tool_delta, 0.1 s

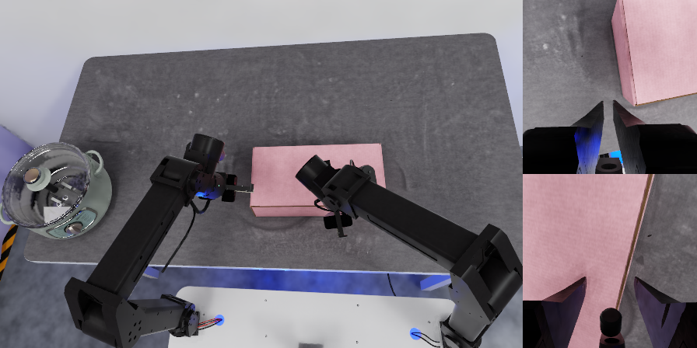R 58 853 297, -1 96 28, 12 28 -95, 55. L -186 803 315, 15 96 24, 98 -11 -18, 11. Camera 944, -12 91 40, 99 13 0

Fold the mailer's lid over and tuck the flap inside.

R516507465498494478505 L483462474505511505542
